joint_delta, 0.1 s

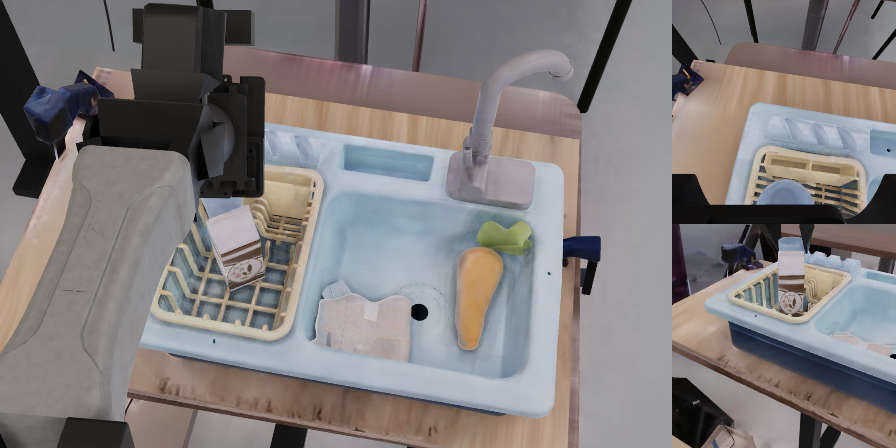R joints 6 96 82 -37 -2 -3, 417 49 142, 63 11 -77, 17 -99 0, 45. Camera 8 -143 786, 51 10 -85, 19 -98 0

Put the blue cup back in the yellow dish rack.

R501500475540500501493
